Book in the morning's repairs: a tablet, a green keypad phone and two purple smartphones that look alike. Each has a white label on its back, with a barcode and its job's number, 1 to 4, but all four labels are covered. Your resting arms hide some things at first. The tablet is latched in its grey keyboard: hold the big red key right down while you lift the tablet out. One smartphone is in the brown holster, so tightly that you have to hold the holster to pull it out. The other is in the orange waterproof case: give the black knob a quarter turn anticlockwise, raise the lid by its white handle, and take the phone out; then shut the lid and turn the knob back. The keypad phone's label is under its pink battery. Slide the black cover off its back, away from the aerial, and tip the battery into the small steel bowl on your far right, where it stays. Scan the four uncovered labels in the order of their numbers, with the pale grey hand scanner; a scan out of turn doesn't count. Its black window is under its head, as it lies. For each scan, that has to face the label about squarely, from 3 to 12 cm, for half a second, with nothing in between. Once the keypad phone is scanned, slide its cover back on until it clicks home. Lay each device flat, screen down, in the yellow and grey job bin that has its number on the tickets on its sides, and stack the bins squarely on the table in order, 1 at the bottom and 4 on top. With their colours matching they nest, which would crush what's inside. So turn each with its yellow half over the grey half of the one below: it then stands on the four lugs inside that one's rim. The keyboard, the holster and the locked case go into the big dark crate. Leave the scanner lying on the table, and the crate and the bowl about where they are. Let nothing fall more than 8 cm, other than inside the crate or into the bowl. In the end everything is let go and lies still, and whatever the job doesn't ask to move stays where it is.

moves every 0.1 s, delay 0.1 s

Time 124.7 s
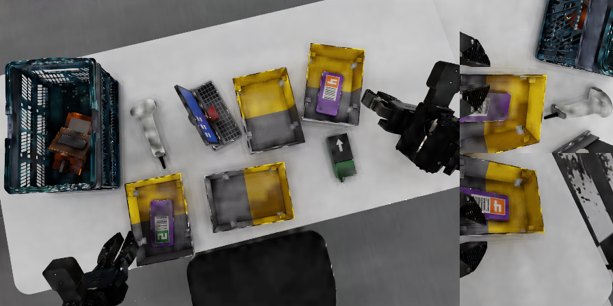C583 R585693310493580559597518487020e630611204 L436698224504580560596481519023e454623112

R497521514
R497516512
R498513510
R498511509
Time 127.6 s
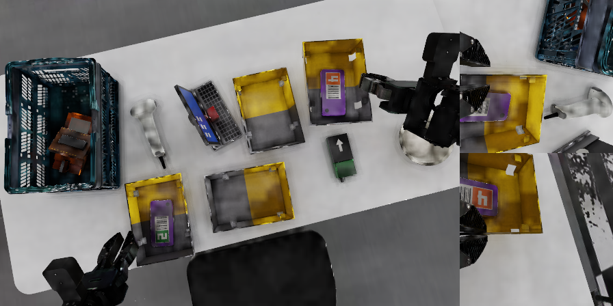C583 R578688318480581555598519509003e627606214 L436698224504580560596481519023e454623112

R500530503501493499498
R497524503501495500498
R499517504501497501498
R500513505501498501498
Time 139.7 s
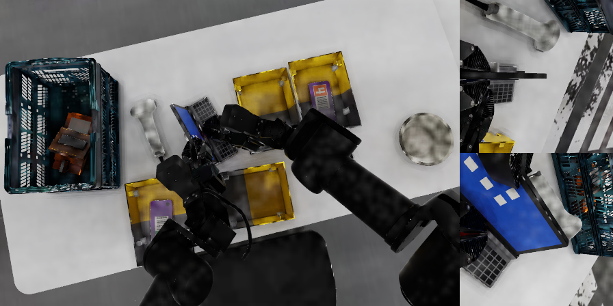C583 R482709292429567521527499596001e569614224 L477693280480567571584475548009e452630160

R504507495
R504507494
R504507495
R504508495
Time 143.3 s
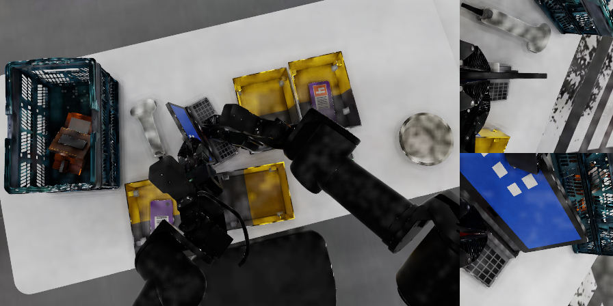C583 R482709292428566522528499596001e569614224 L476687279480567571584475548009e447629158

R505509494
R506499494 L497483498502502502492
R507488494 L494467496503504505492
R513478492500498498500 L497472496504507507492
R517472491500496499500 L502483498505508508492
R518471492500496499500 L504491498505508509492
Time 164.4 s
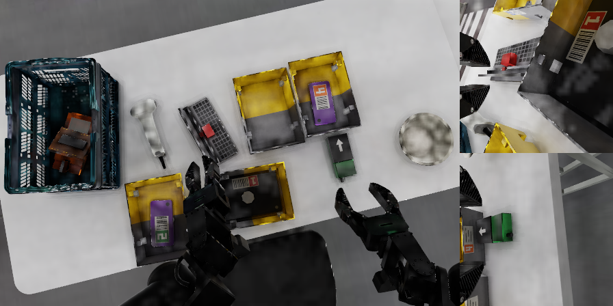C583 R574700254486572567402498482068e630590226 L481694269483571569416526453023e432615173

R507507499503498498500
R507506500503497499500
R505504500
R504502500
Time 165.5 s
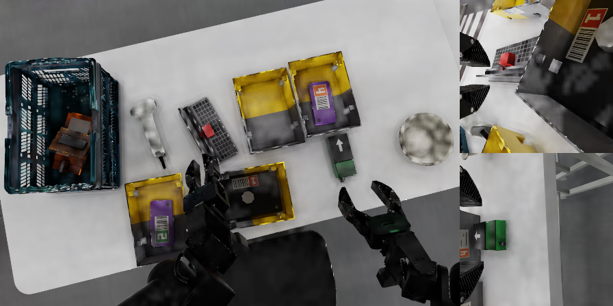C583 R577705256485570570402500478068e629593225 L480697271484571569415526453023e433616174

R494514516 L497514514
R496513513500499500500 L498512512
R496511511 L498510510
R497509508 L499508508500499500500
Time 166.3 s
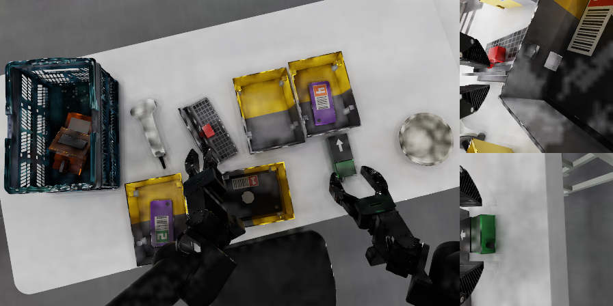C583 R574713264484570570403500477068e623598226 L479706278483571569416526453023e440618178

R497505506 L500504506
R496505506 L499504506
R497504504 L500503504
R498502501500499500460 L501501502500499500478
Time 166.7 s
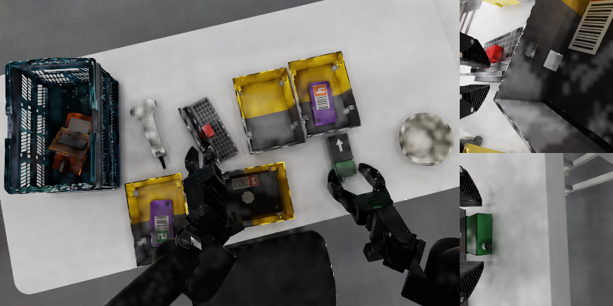C583 R574715266484570570403500477068e622599226 L478708280483571569416526453023e441619179

R499501500500499500460 L502500501500499500478
R499500500500500500460 L501499501500500500485
R499500500500500500460
R499500500500500500460
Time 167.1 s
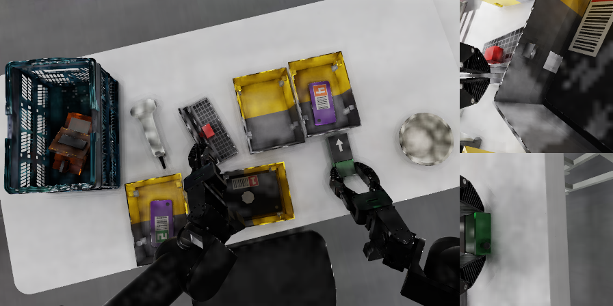C583 R574715266483570570403500477050e622599226 L479708280483571569416526453005e442619179

R499500500500500500460
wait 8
R500488500 L500484500
R500475500 L500467500
R501480502 L503457504
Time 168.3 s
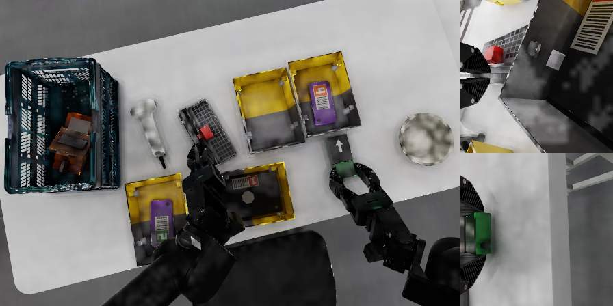C583 R573713266483570569403500476050e623598227 L478705279482572567416524452005e440617179

R501492502 L505457504
R501498501 L504459503
R502499501 L502473503
R502498501 L502472504
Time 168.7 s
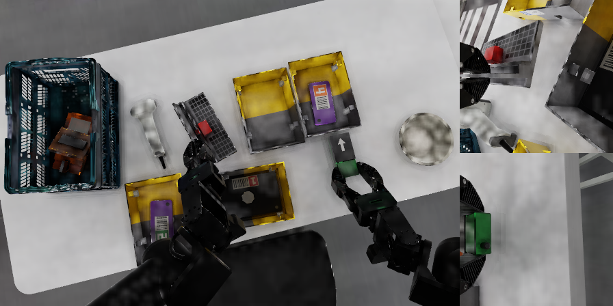C583 R573709266483570569403500476050e625595227 L478690280482571568416525452005e432612179

L501468501
L502459504
L503470504
L502471503
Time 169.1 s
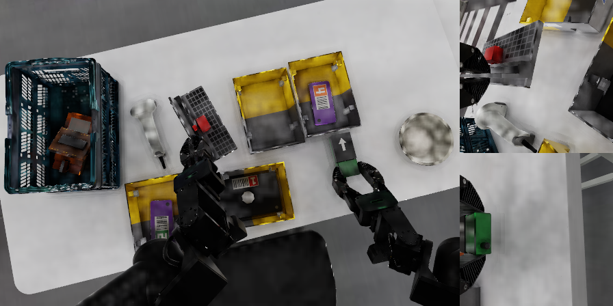C583 R573709266483570570403500477050e625595227 L478678280482571568416525452005e428608180

L501467501
L502458504e492491500
L502470504e496496499
L500472503
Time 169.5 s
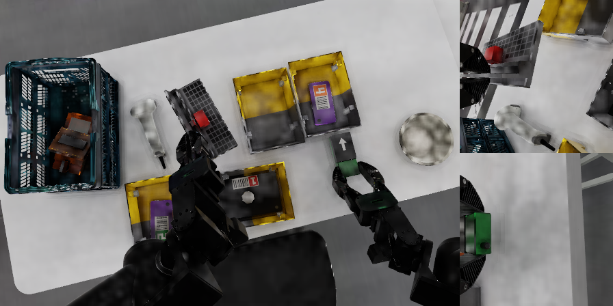C583 R574709266483570570403500477050e625594227 L478666280482571568416525452005e425605180

L497469499
L497461503
L490463504
L482467504501500501496
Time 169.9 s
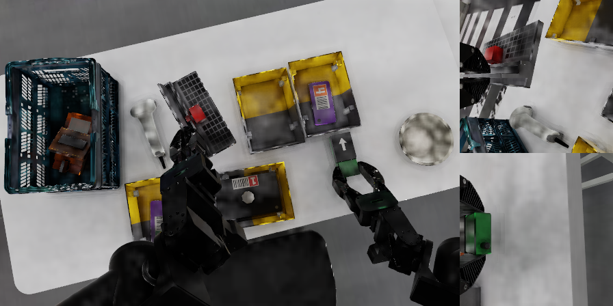C583 R574709266483570570403500477050e625594227 L476654279483572568416525452005e422601180

L484475504
L480482504500501503496
L471488502498502505496
L469487504499501506496
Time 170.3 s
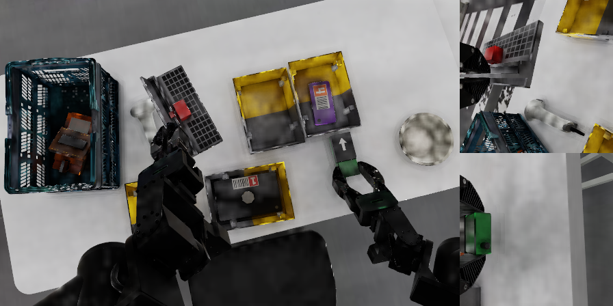C583 R574709266483570570403500477050e625594227 L468647279481572566414521453005e417595179

L470491505499501505496
L467496503498501504496
L460497504499500505496
L474496504500500504496
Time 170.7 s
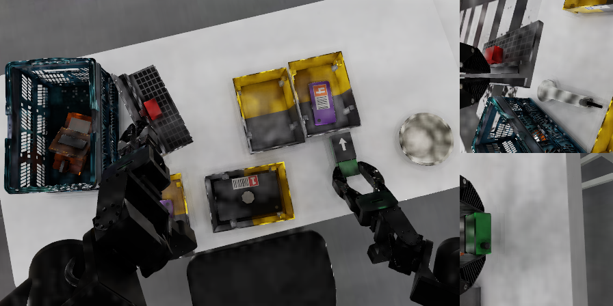C583 R574709266483570570403500477050e625594227 L455645280477573564412513454005e412589175

L475497503499501503496
L470498502498502504496
L459497503498500505496
L475497503499500503496
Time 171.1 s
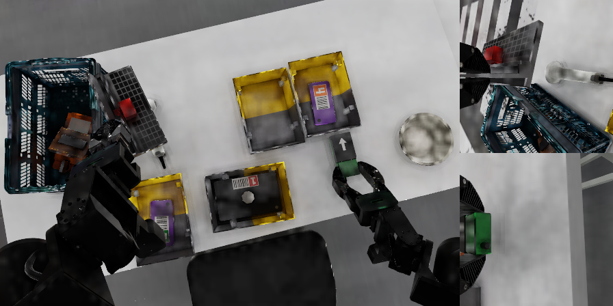C583 R574709266483570570403500477050e625594227 L443645280474574563411507455005e409585172

L474496504500500503496e497497494
L469498503499501504496e496496493
L459499502498500505496
L474498502499500504496
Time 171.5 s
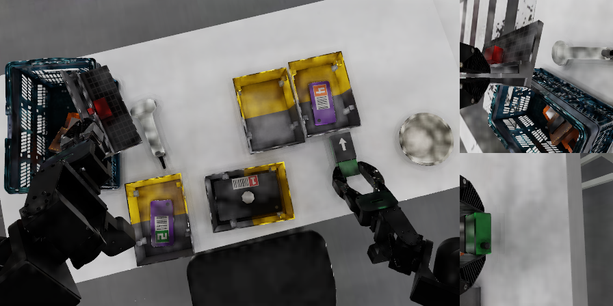C583 R574709266483570570403500477050e625594227 L431645281471574561410501456005e407582169

L474496504500500504496
L470498503498501504496
L459498502498500505496
L473497503499500503496
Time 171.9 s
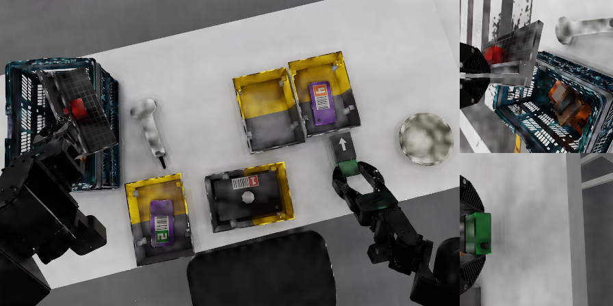C583 R574709266483570570403500477050e625594227 L419645281467574559410495457005e405580168

L474501502499501504496
L470504502498502505496
L464505501497500506496
L468511502498500505496
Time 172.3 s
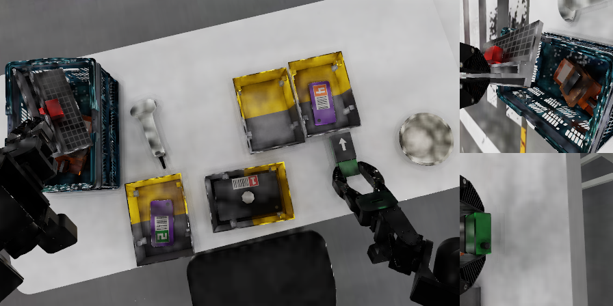C583 R574709266483570570403500477050e625594227 L408646281464573558410488459005e405578167

L472518503498501504496
L480526500
L486530500
L494535500
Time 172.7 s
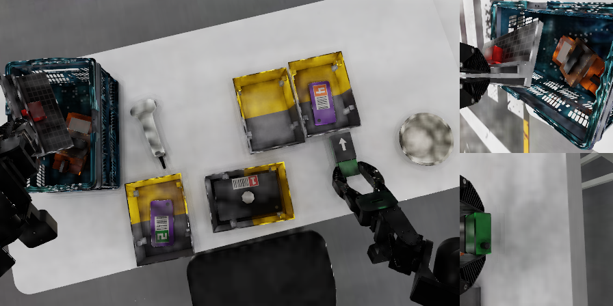C583 R574709266483570570403500477050e625594227 L397653282461572557410483460005e405579168

L497538499
L500526499
L501526499e506515502
L501530502e508519504
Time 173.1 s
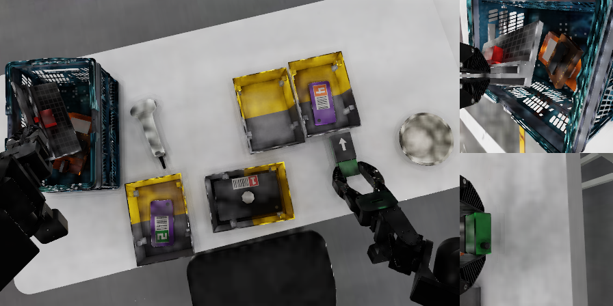C583 R574709266483570570403500477050e625594227 L395665282461573556410482460005e407583170

L503528499
L501526499
L500525501
L502528499
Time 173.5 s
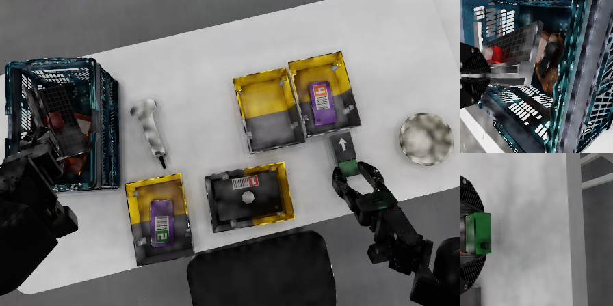C583 R574709266483570570403500477050e625594227 L395675282461572557410483460005e410589171

L501517499
L501512500
L501513501
L502515500
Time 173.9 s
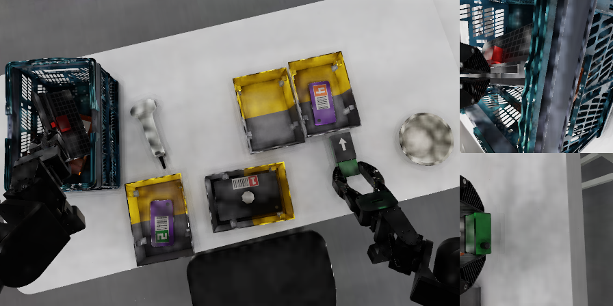C583 R574709266483570570403500477050e625594227 L395682282461573556410483460005e412592172

L501512500
L501509501
L501508500
L502509500
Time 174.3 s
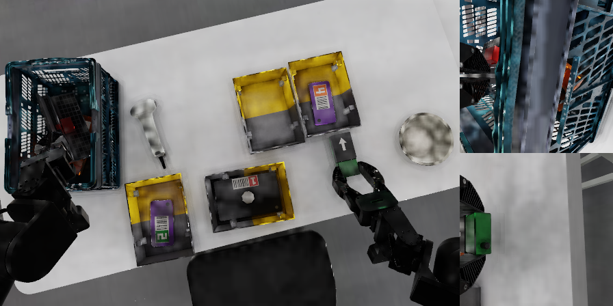C583 R574709266483570570403500477050e625594227 L395686282461573556410483460005e413594173

L502509501
L502507501
L501504501501500500518
L501502500501500500518
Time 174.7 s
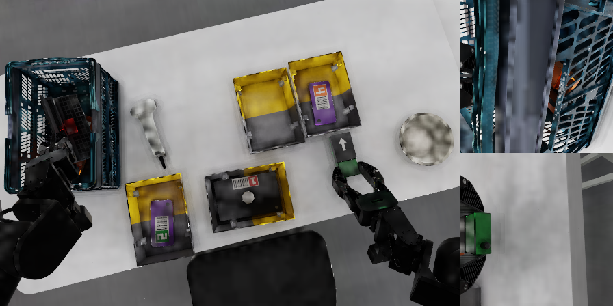C583 R574709266483570570403500477050e625594227 L396689282461573556410483460006e414595174

L502502499500500500515
L502502499499501500506
L501502499
hold
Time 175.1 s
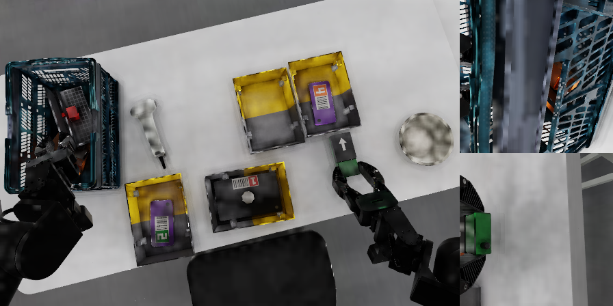C583 R574709266483570570403500477050e625594227 L396689282461573557410483460022e414595174

hold
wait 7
R499477500 L501478501
R499454500 L501457501
R486452500500498500490 L507449502500497497500
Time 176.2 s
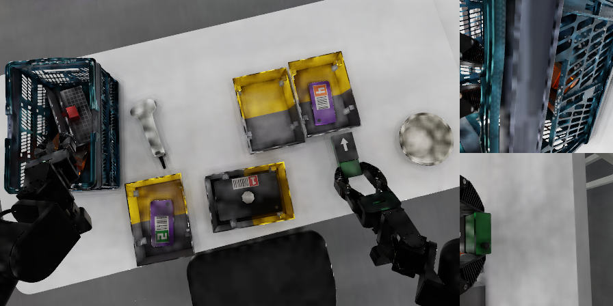C583 R574703266484570570403501476050e627591228 L396685281461574555410482460022e413593173

R474461498500496500490 L518457499498495494500
R467476496500492500490 L529472497496495492500
R468488496500489499490 L531481496496495492500
R470494495500487498490e495497505 L532488495495495492500
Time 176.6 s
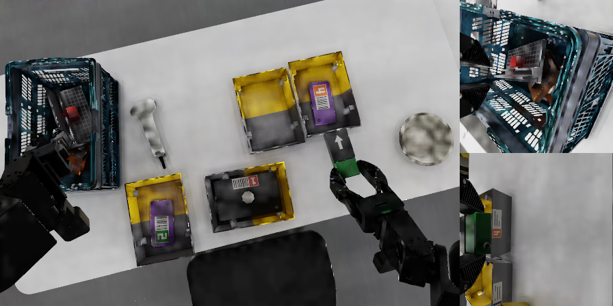C583 R564690265479570568405502469050e630582231 L404671279464579549412488454022e410587172

R467496495501487499490e492500506 L530492496495495492500
R464497496501489499490 L525494497496495492500
R460499495500488499490 L523496496496495492500
R475499498501493499490 L514497498497497495500
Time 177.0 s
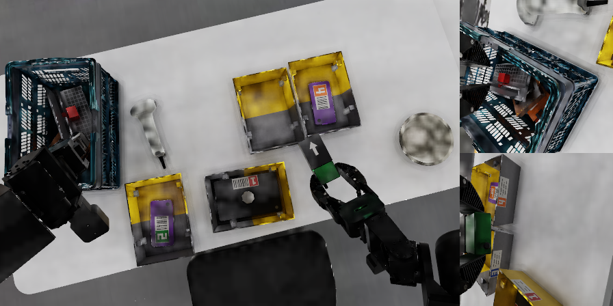C583 R551689262469571564412504453050e625581234 L416669277471587540415495448022e411588175

R476499498501492499490 L517498498497497495500
R469500496500490498490 L522499495496494493500
R461498495500488499490 L528499495495494492500
R473497499501492500490e490502505 L518500496497497495500
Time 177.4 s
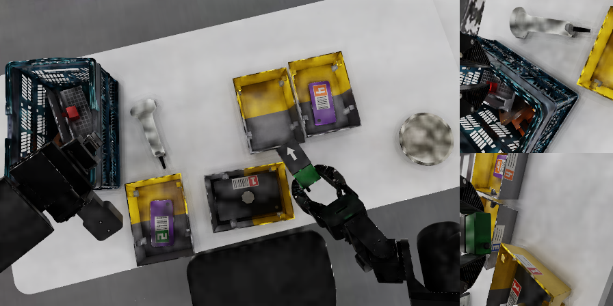C583 R540689260463571559419506442050e619581238 L424668275476591533418500443022e412588177

R475498498501492499490e490502504 L518500496497497495500
R469499495500490499490 L523501493495495493500
R461498494500488499490 L530500494495494492500
R475497499501493499490 L518500496497496495500
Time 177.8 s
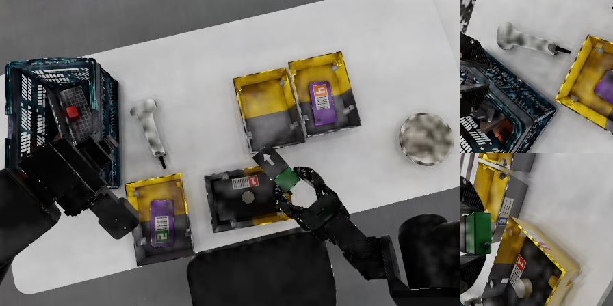C583 R528689257456572554428507431050e613581241 L433668273483595527421503438022e414590179

R475497498501493499490 L519501496497497495510
R469499495500490498490 L524501493495495493510e508511504
R460496495501488499490 L530500493494494492508e510512505
R474496500501492500490 L518501495496496494500
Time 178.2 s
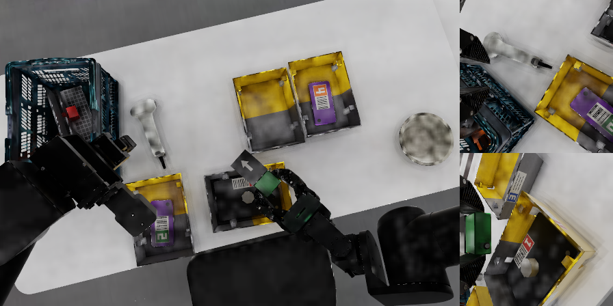C583 R517688255451573548437509423050e605580244 L443668271490598520426506433030e417593181

R475497498501492500490 L518500496497496495514
R469498497501490498490 L523501493495495493514
R460496494500488499490 L531501493495495491510
R473496499501493500490e486500502 L517500495497496495500
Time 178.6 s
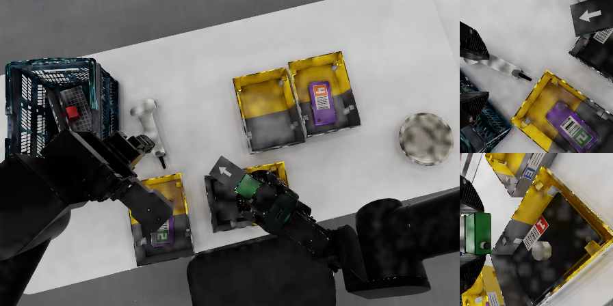C583 R505688253446574541448510415050e597579246 L452668269499599514431509428043e419595182

R490498502e498502500 L521500494496495494515
L531500492493493491515
L527501493495495492511
L526501493495495492516
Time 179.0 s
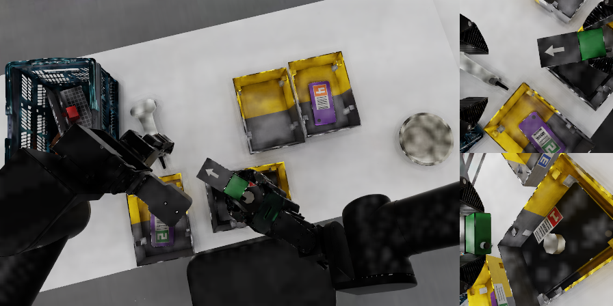C583 R501687253444573540452511413050e594579247 L462668267508599507438510422056e422598184

L529501492493494491513
L526501494495495492509
L519503495496496494500
L518503494496496495500
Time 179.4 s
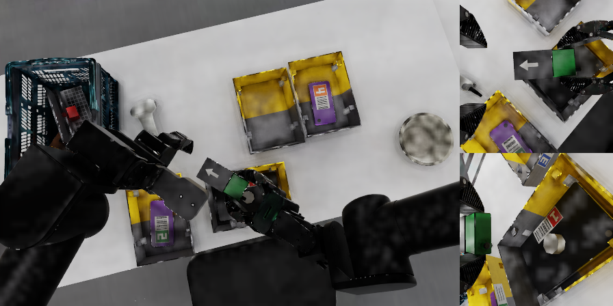C583 R501687253444573540452511413050e594579247 L472669264518598501445511417070e425601185

L517503495497497496500e502500502
L513502495498498497500e500498502
L509501497498499498500
L507501498
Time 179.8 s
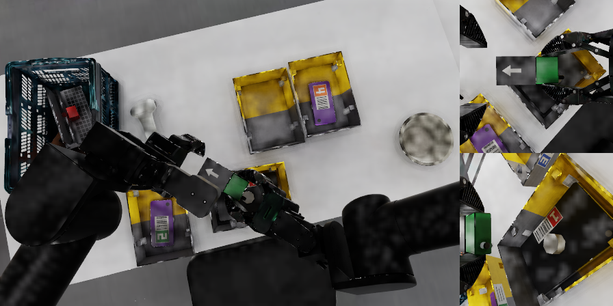C583 R501687253444573540452511413050e594579247 L478670263524597498449511415070e426602186

L507501498499498498500
L507501497499498498500
L508501497498499498500
L508500498498499498500
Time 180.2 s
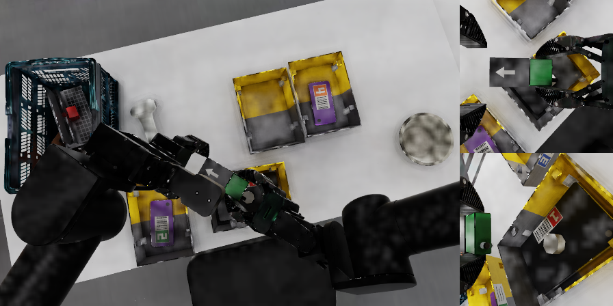C583 R501687253444573540452511413050e594579247 L481670262526596497450511414070e427602186

L504500499
hold
Le497497500
Le497497500
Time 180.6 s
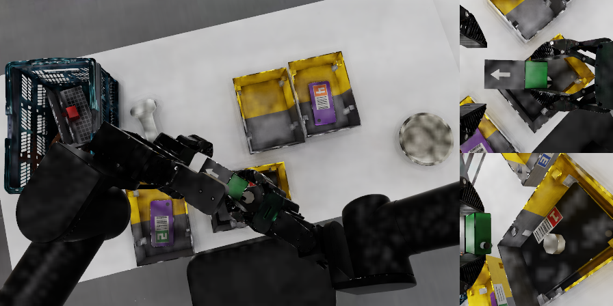C583 R501687253444573540452511413050e594579247 L483670262528596496451511413070e428603186

L498500499
hold
hold
hold
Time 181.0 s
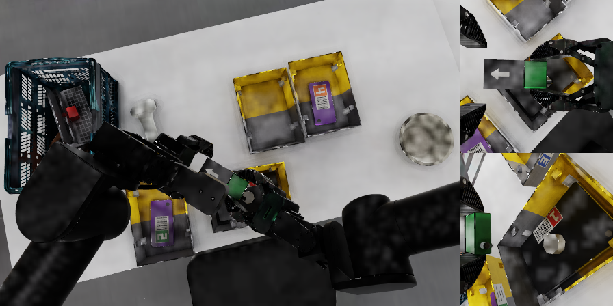C583 R501687253444573540452511413050e594579247 L483670262527596496451510413070e427602187

hold
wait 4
L504515502499501497500
L507526504498501495500
L506529502497501495500
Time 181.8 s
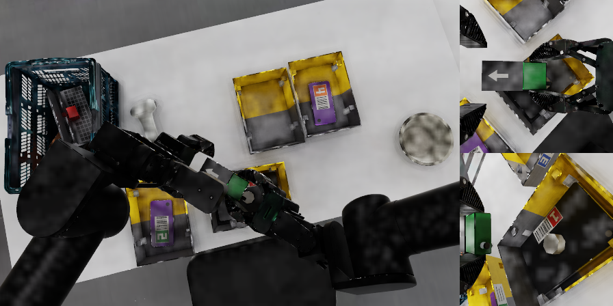C583 R501687253444573540452511413050e594579247 L484673262530595496451511414070e428602187

L506524499498501497500
L505520498
L506517497
L506513497
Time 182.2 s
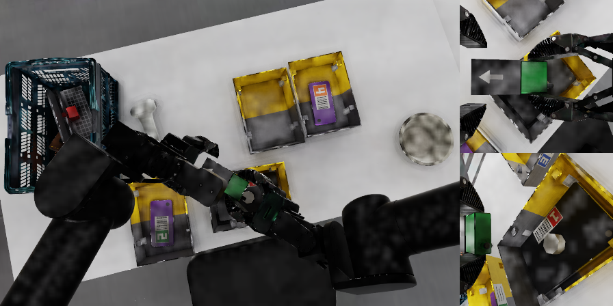C583 R501687253444573540452511413050e594579247 L486682263533594494451512414070e432605189

L505511497
L504507498
L503507498
L503507499
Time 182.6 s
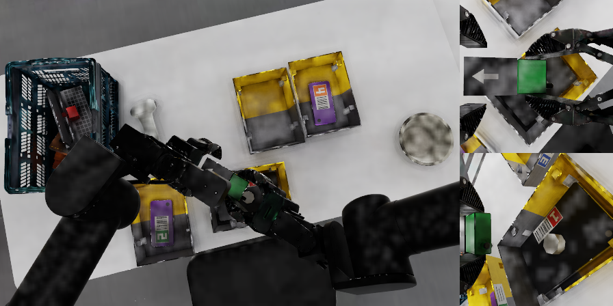C583 R501687253444573540452511413050e594579247 L487685262533594493451512414070e433606189

L504509498
L504509498
L503506498
L502503498500500500460
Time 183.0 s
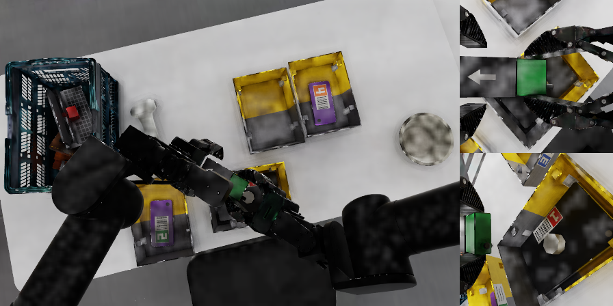C583 R501687253444573540452511413050e594579247 L488687262533594493451511414070e435606189

L501502499500500500460
L501501499500500500460
L500501499500500500460
L501501499500500500460
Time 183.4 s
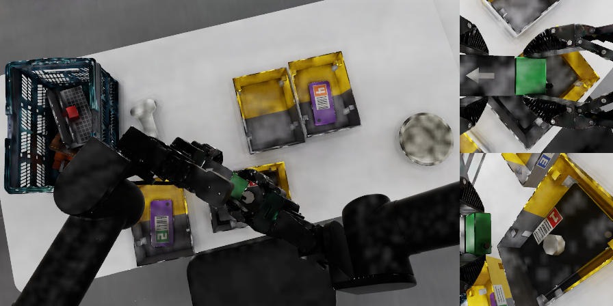C583 R501687254445573540452511413050e594579247 L488688262533594494451512414052e435607189

L500501499499500500460
hold
hold
hold
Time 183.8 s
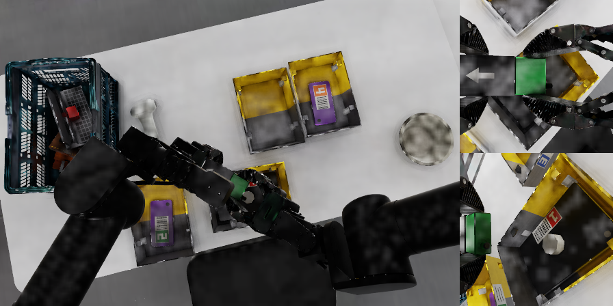C583 R501687253445573540452511413050e594579247 L488688262534594493451511414052e435607189

hold
L497501502
L493501504
R503499498 L486502508
R506499496 L480503512
